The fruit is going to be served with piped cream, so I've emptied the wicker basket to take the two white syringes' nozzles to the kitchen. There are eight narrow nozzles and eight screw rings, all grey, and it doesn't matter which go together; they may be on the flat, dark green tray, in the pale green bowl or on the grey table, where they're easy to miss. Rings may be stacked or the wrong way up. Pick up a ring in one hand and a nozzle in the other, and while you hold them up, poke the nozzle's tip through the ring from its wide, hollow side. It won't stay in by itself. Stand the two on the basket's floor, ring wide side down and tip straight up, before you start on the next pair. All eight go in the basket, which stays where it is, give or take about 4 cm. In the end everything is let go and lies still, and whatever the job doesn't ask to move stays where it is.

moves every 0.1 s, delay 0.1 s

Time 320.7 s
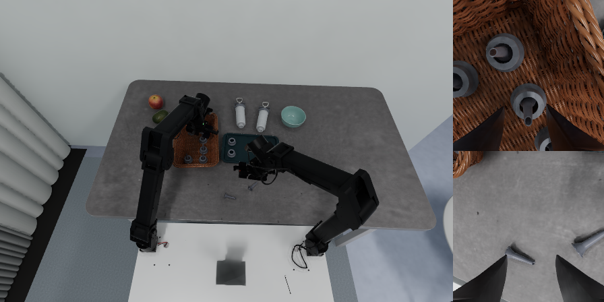C557 R520716357461591511592539503041 L475729416507598518592500462039

R516516494481540483500 L502485499
R519518493481544480500 L504475498500499500500
R519517493485543480500 L519469494502490501500
R519515493489539480500 L533469490503483502500
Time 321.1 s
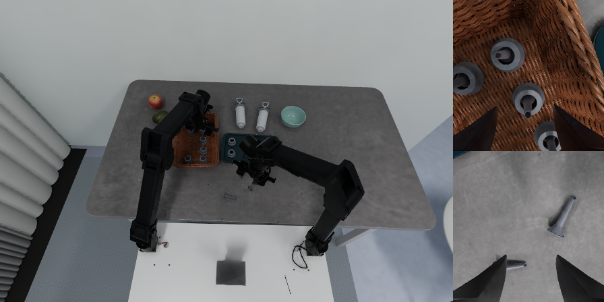C557 R524721356483599503587516454042 L475723417506598519593501464047

R514509495494526486500 L553484486507473501500
R510505496497516491500 L562499484509466501500
R506502497499507495500 L560510487512465499500
R504501498499503497500 L553512490513467497500
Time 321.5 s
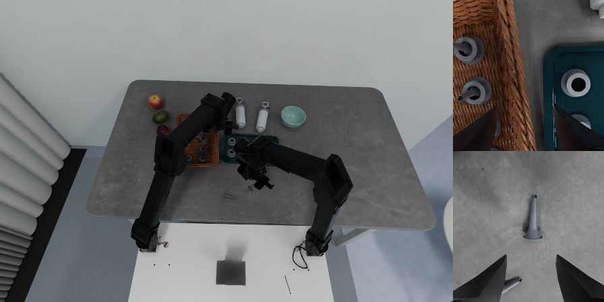C557 R527724354498600498571500429042 L496719411496596529600506494047

R504501499 L531505497511476496500
R504501499 L515501501508485497500
R504501498 L502497503505492499500
R504501498 L500498502502497500500
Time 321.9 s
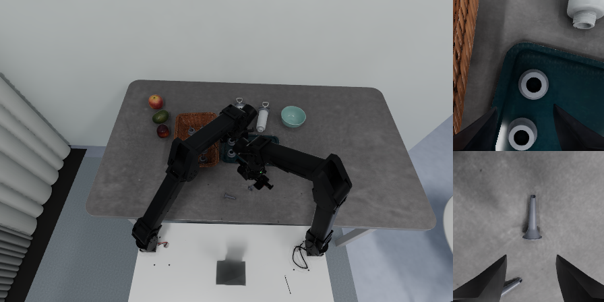C557 R527724354499600498570500428042 L508722409490592537598502520047

R504501499 L500498500
R503501499 L499498500
L499497500
L499497500
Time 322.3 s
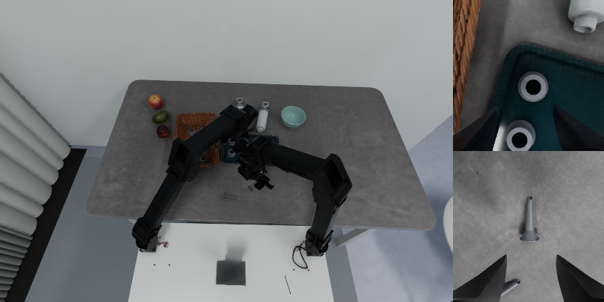C557 R528724354500600498569499428042 L508723409490592538598502522047

L499497500
L499497500
L500498500
hold
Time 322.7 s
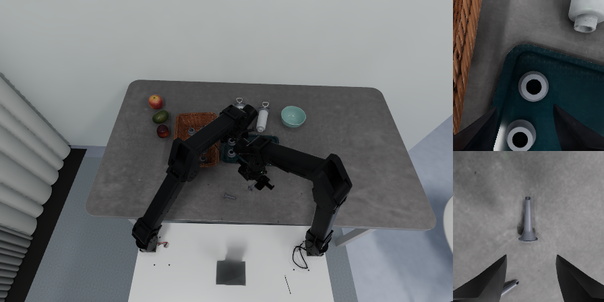C557 R528725354500600498569498428042 L508722409490592538598502522047

hold
R498510500497500503500 L501508505
R497520500493500507500 L503518510
R494531499490499510500 L504531514
R493535500491499511500 L504538514501500500500
R493525500495499508500 L504527510
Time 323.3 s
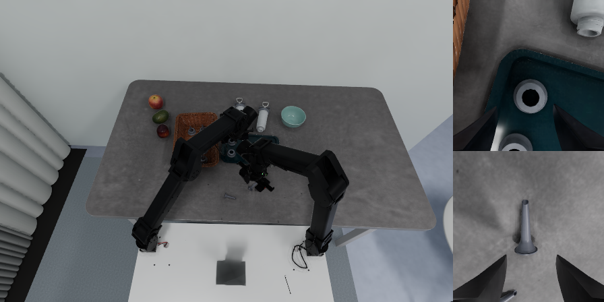C557 R529733353494599489569496427042 L509729412489592538597502523047

R493512500498499505500 L503515506
R494502501500499503500 L501506502
R497501500 L500505501
R497501499 L499505500
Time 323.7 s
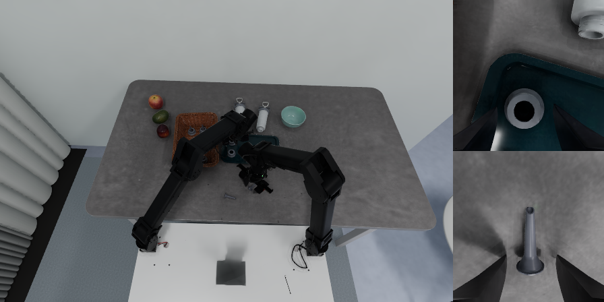C557 R528738354489598486569498427042 L509734414490591539597501523047

R497501499 L500504500
R497500499 L500504500
L500503500
L500503500
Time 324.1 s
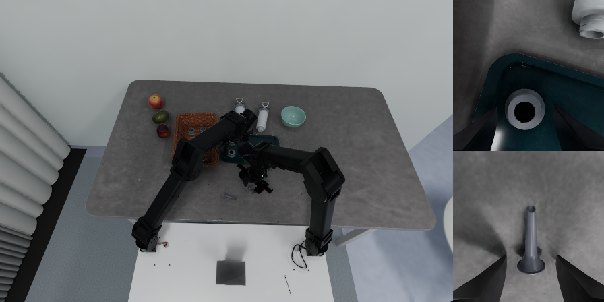C557 R527738353488598486569498428042 L509734414490591539597501522047

L500502500
hold
hold
hold
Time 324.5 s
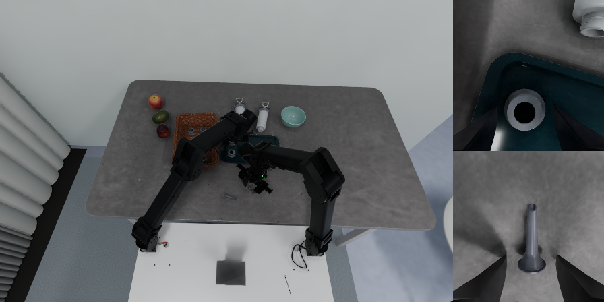C557 R527738353488598486569498428042 L509735414490591539597501522047

hold
R500500500500500500460 L500501500500500500460
R500499500500500500460 L500501499500500500460
R500499500500500500473 L500501499500500500467
R501499500500500500481 L500502499499500500469
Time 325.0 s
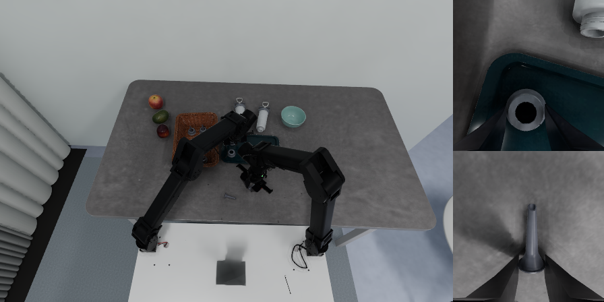C557 R527738353488598486569498428021 L509735414490591539597501522031

R501499500500500500481 L500502499499500500469
R500499500500500500481 L500502499499500500469
R500496501 L500499498
R501494501 L500497498
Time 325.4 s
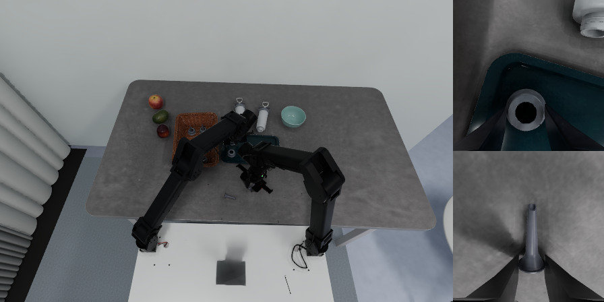C557 R527738353488598486569498428021 L509735414490591539597501522031

R498485503503493505490 L499486490496508499490
R495477505506487509490 L498474483493516498490
R489477508513476515490 L496467473491530496490
R485482509517467519490 L494467467489541494490
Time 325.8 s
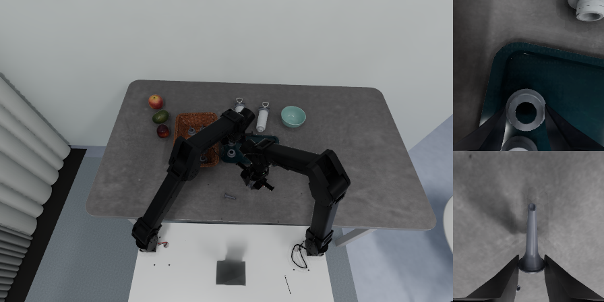C557 R526732354482598489577507436021 L508730409495594534600502509031

R482485511523462521490 L495470464491548491490
R480485512526460522490 L495472464495551488490
R479484513531460521490 L497471464500552485490
R478484514533460520490 L498470464504552482490
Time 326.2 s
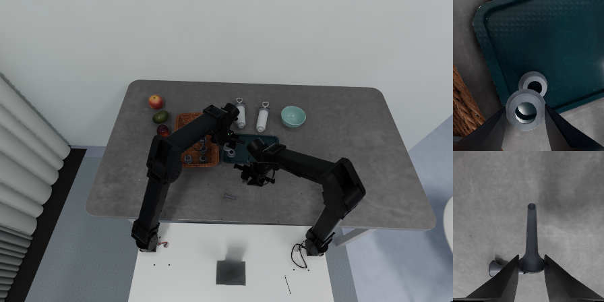C557 R521727357461592501590539482021 L503720396521596518589489455031

R478482514537461517490 L497469464509551480490
R478481515539462516490 L497469463513550478490
R477480514542463515490 L498467463518548476490
R477480514544464515490 L498467463521547473490
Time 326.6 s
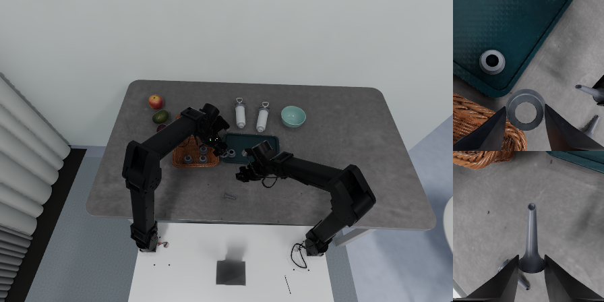C557 R515723361440579514576550542021 L499710382549587504543480412031

R478478514548466513490 L498467464525543472490
R478476513550468513490 L497467464528540471490
R479476512548472511490 L500472472524530477490
R481478511546475510490 L501478480518521482490
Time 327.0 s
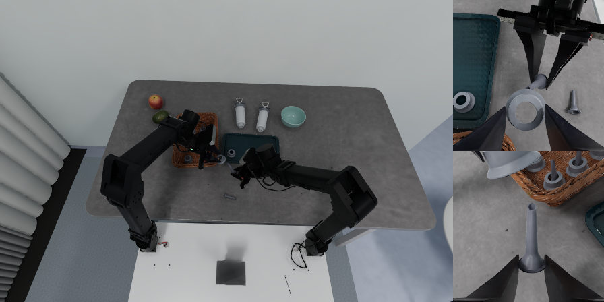C557 R508718365423559524543520588021 L497700369574567494492501400031

R487484507533483507490 L502486489510512489490
R492487504521490505490 L502490494505506493490
R495491502510495503490 L503492496502502496490
R497494501504497502490 L503493497500501497490
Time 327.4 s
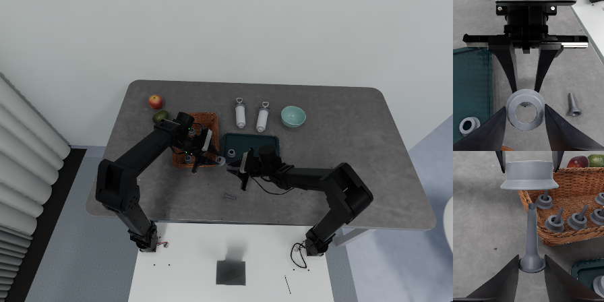C557 R504714367415546527525489596021 L496698366579560492479514403031

R498496500502498502490 L503492497500501497490
R498495500 L503493497500501497490
R498495501 L502494497
R498495501 L502496498
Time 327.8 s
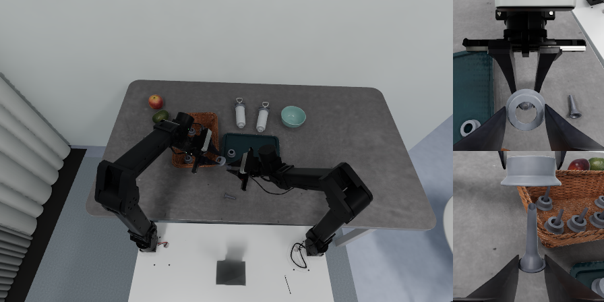C557 R504714367415545527524488596021 L497696366580559491479515403031

R498496500 L501498499
R499497500
hold
hold
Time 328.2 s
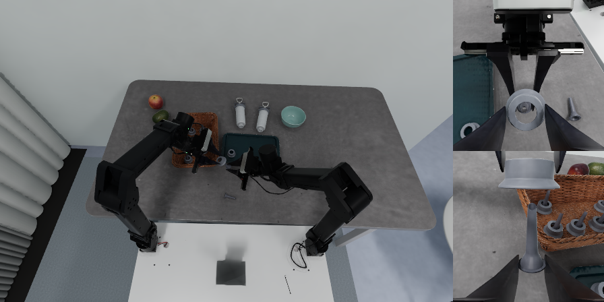C557 R504713367414544527523487596021 L497696365581558491478515404031

hold
R499497500
R497494499
R495490498
R495488498
R493485499
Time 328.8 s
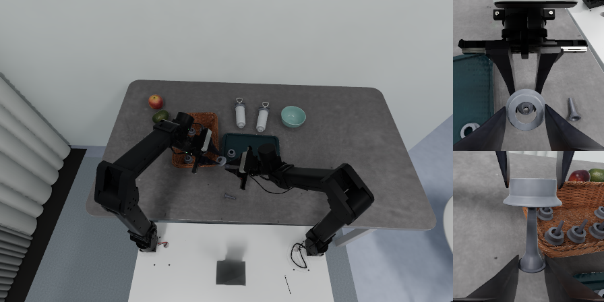C557 R502710367413543526522486596021 L497696365581558491478515404031

R491483499
R491483499
R493486500
R497493500
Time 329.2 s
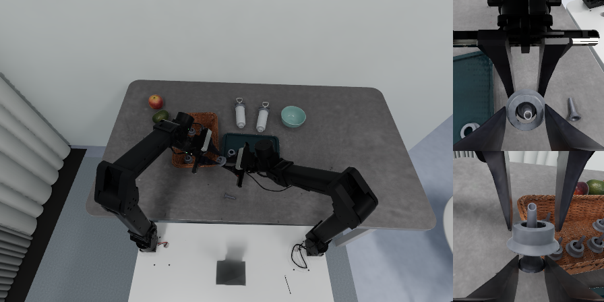C557 R498703366413542526522486597021 L497696365581558491478515404031

R500498500
hold
hold
hold
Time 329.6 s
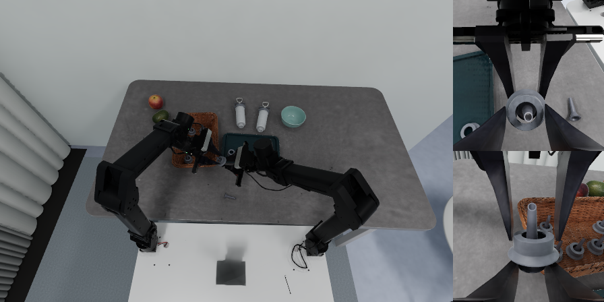C557 R498702366414543526522486597021 L497696365581558491478515404031

hold
hold
hold
hold
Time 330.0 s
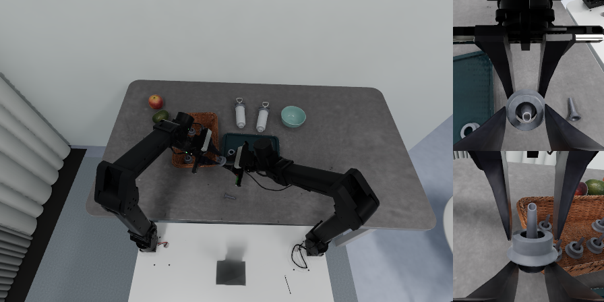C557 R498702366414543527523487596021 L497696365581558491478515404031

hold
L500500500500500500514
L500500500500500500509
L499498500501499506507
L498496499502498512500
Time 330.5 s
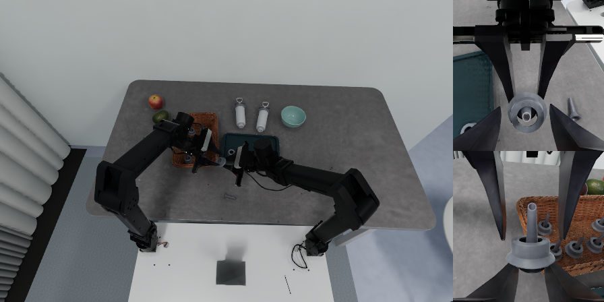C557 R498702366414544527523487596021 L497695365580559491478515404040

L496496498504497520500
L494497497504495524500
L494500498503496518500
L494502500501497510500
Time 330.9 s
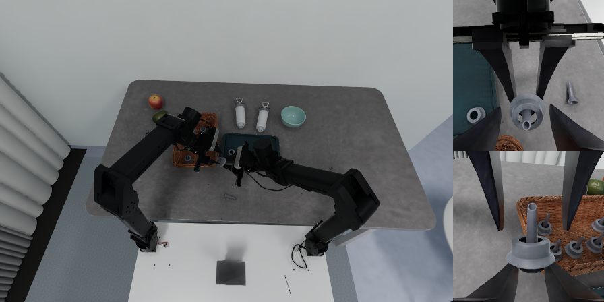C557 R498702366414544527523487596021 L497693365567574497477517404040

L496503501500498505500
L498502501500499503500
L499503500
L499503501
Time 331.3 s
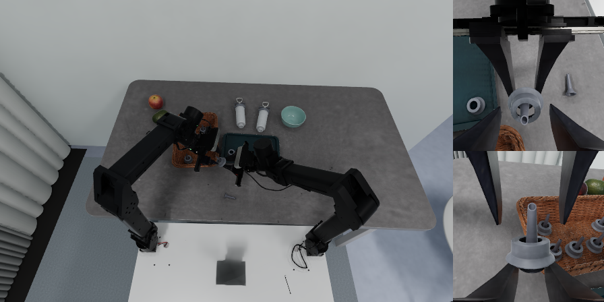C557 R498702366414544527523487596021 L496693365562578499478516404040

L499502500
hold
hold
hold
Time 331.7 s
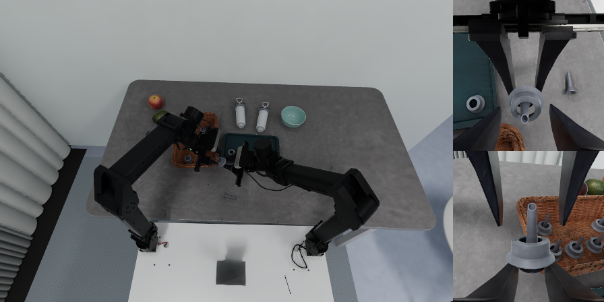C557 R498702366414544527523487596021 L496693365562579499478516404040

L500500500500500500460
L500500500500500500460
L500500500500500500474
L500500499500500500494
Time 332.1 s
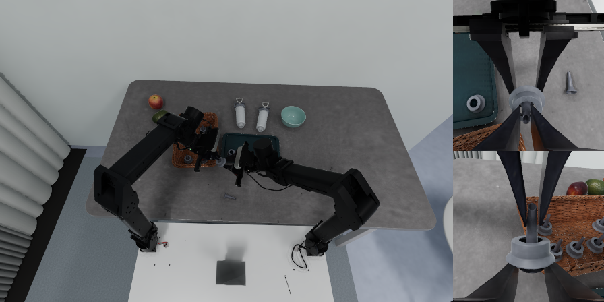C557 R498702366414544526523487596021 L495693365561579499478516404006

L500500499500500500495
L500500500500500500495
L500500500500500500495
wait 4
R500500501500500500515
R500500501500500500515
R499500500500500500512
hold
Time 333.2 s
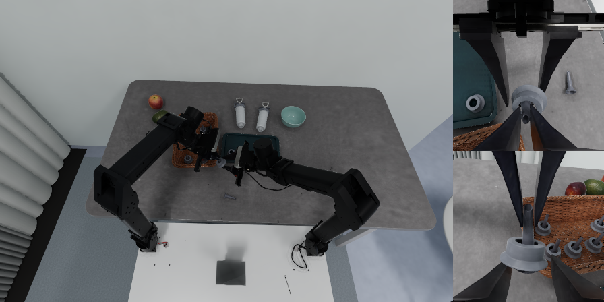C557 R498702367414544527524486596033 L495693365561579499478516404005

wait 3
L499497501
L497495501499499500495
R500500499 L486492512495489503495
R501499499 L476492522492481506495
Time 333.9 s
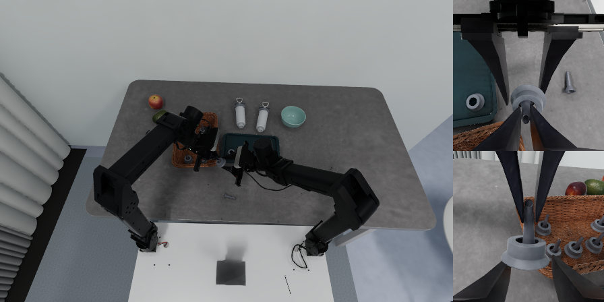C557 R498702367414544527524487596034 L494692365561579499480515403005

R508498497498500500500 L467507538487467511495
R515497495497501500500 L464521548483457514495
R520500491484506500500 L463530555482449515495
R521504489472511500500 L462529557484447514495
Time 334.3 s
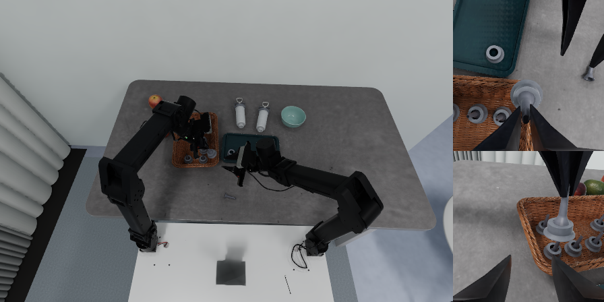C557 R501701365414544527525490596034 L483696380547588509521498402005

R514511487459519499500 L462528557487446513495
R507515486452524499500 L461529557489445512495
R502516489450528498500 L463536554492447511495
R501515491451531497500 L464542551494449511495
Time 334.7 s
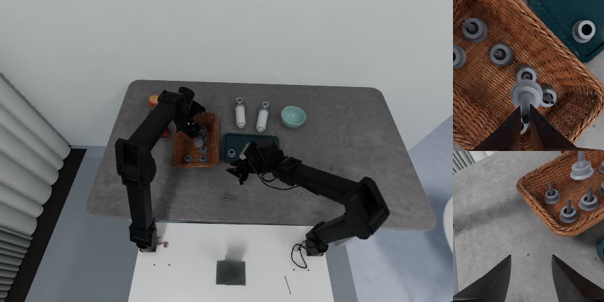C557 R505704361420556522547535581034 L470708402522596517578493438005

R501516491452533496500 L474545538497462508495
R502517490454535494500 L483544525500475505495
R502517491457536493500 L492531514502488503495
R502516491460537492500 L496521508502495502495
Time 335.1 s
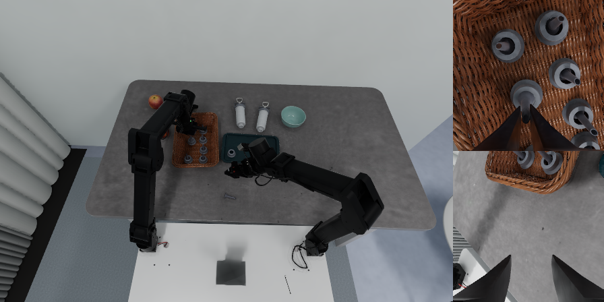C557 R504709357430570515571565526034 L462724413506598517597499476005

R503513493469530493500 L497510505502498501495
R504510495478523494500 L498505504
R504506498489513496500 L498503504
R503503500496507498500 L498502503
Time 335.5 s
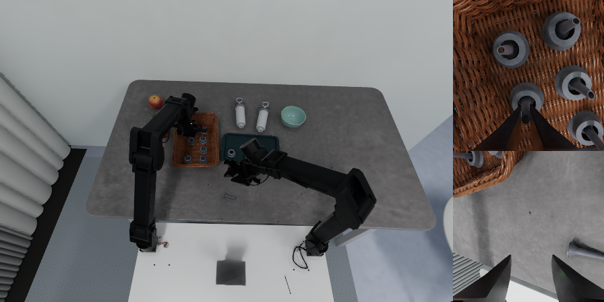C557 R504713355439579510576561477034 L461727414505598518598499478005

R503502501499503498500 L497502503
R503502501 L498502503
R503502501 L498502502
R502501501 L499501502
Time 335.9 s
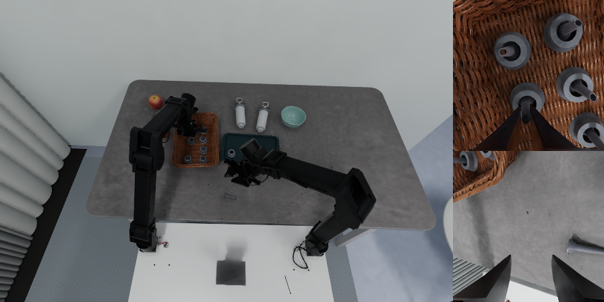C557 R504713354440579510575560473034 L461728414505598519598499478005

R502501501 L499501501
hold
hold
hold
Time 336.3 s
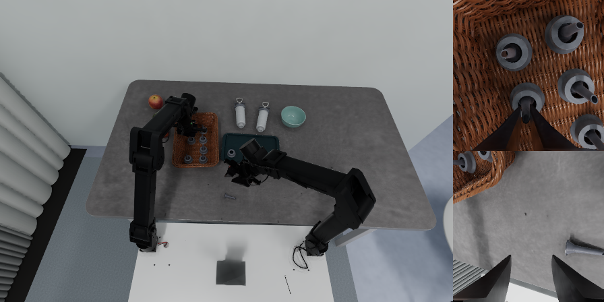C557 R505713355441580511576559473034 L461728415504598519598500479005

hold
R500501500498502500508 L499500500500500501540
R500502499495505499508 L499500500500500501540
R499506496485518496505 L500499500500500500533
R499510493477529493500 L502497500500500499513
R500514490472539490500 L507488497499504499500
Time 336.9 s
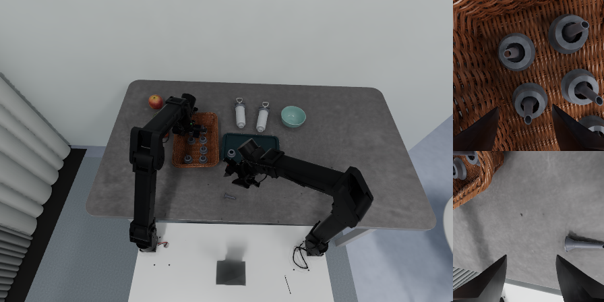C557 R504715354445583509573553457042 L460728415503598519598501479045

R501516489470545488500 L512479495499507500500
R502516489472549487500 L531476488498521501500
R503516489475551486500 L549477481497534502500
R503516489479551485500 L564482475497544502500
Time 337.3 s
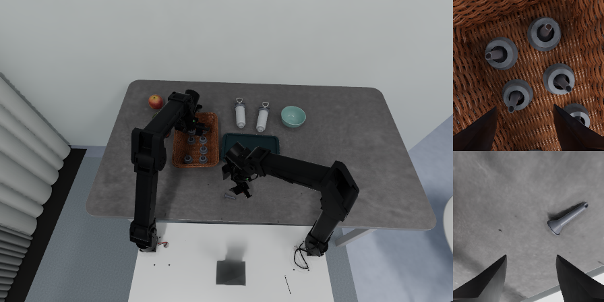C557 R503720350461592505541522412042 L467721413505598518594502465047

R503517488482550485500 L567489473496548502500
R504513490487541487500 L567494473496549502500
R505510493491532490500 L565496473496549502500
R506506496495518494500 L554506476496542502500
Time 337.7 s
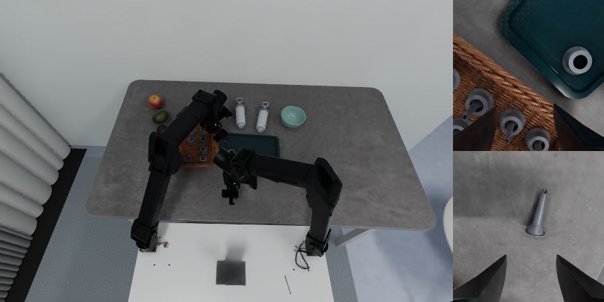C557 R502724347478597504490502400042 L494716405511599511558503418047

R505504497497509496500 L542516479497534501500
R504502497498503497500 L521518488498520501500
R503502497 L509514494499510500500
R503502497 L502507499499503499500
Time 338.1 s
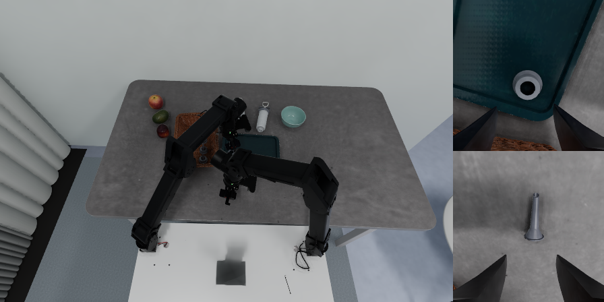C557 R502725347482598504479500402042 L508721398512599504525501403047

R504502497 L501502499
R503501497
R502501498 L502499499
L502499499
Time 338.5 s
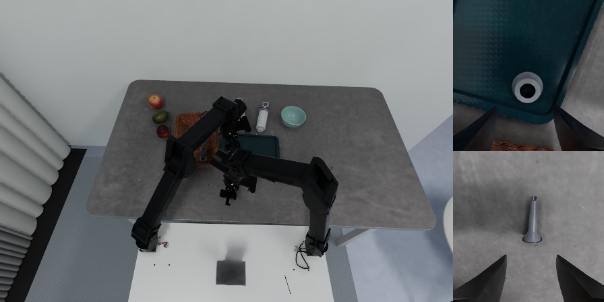C557 R503725346483598503479499402042 L508723398512599504524501403047

L502499499
hold
hold
hold
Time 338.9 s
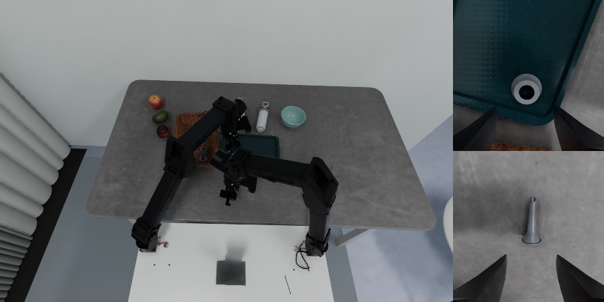C557 R503726346483599503479499402042 L509722398513599503523500403047

hold
hold
R497509500500501501500 L500510500
R495517500 L500520500
R491527501500502501500 L501529501
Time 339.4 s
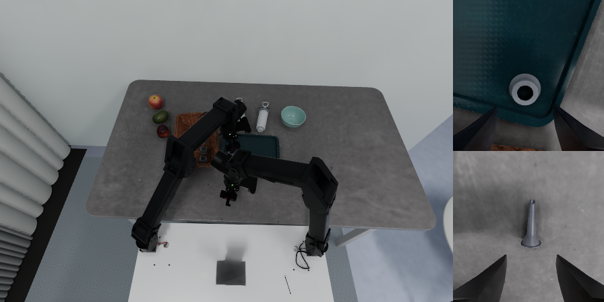C557 R503728346484599502478499402042 L508725398512599502523499403047

R490532502 L502531502502501498500
R492523502 L503520503503501498500
R495510502 L503507504503500498500
R496502502 L503499504
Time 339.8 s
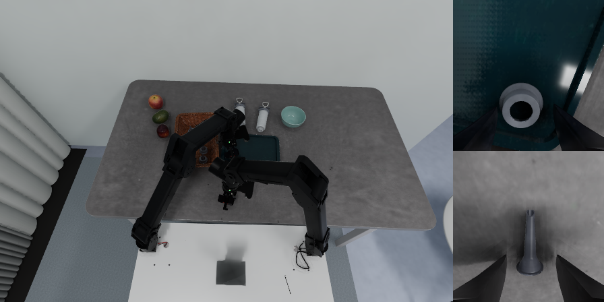C557 R501737346484599502477498403042 L508736397512599501522498403047

R498501501 L502497502
L501498501
L501498501
L501498501
L501498500
hold
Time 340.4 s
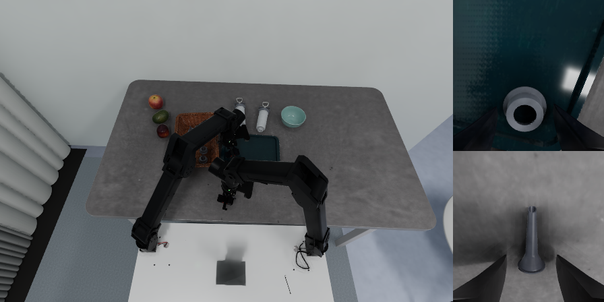C557 R500738346483598503477499403042 L508736398513599503522500403047

hold
hold
hold
R500500500500500500460 L499500500500500500460
R500500500500500500460 L500500500500500500460
